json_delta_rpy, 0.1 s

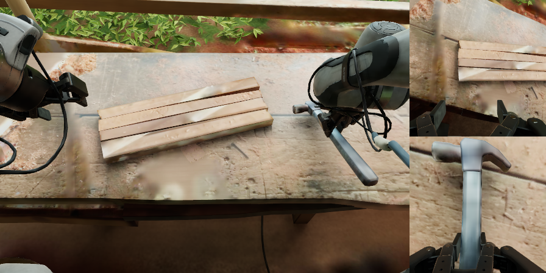R 517 -369 79, -3 -2 -100, 28 -96 1, 32. L 364 276 338, 39 -12 -91, 29 -93 24, 77. Camera -9 -24 828, 55 3 -84, 5 -100 0

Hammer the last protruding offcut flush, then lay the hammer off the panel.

{"right": {"position": {"x": -0.2, "y": 2.2, "z": -0.2}, "grip": 0.00}}
